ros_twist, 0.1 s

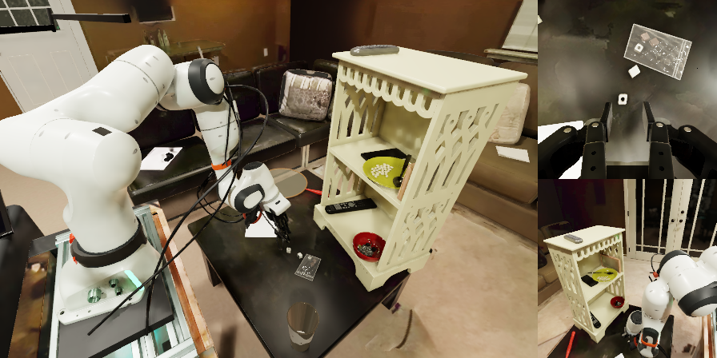R 517 89 112, 27 -24 -93, -64 -77 1, 36. Camera 101 -499 915, 40 70 -59, 86 -51 -2

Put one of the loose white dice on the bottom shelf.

twist: {linear: {x: 0.024, y: -0.019, z: -0.115}, angular: {x: 0.00, y: 0.01, z: -0.05}}
gripper: {position: 0.036}
